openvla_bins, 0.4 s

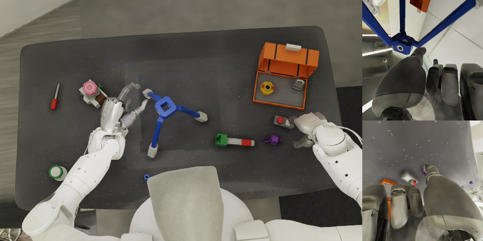R 402 51 1509, -5 35 93, -1 94 -35, 52, tips -53 -67 198, -50 -127 197, -23 -77 97, -4 -81 91, 15 -88 82. L -130 -85 1416, 82 -52 23, -47 -85 -25, 40, tips -47 73 199, -45 124 198, -21 75 100, -1 76 94, 18 83 84. Camera 1538, 0 -24 -97

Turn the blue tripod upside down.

128 128 128 128 128 128 142 128 128 128 128 128 128 128 128 128 128 128 128 128 128 128 132 135 135 129 126 125 102 128 128 128 128 128 128 128 128 128 128 128 128 128 128 128
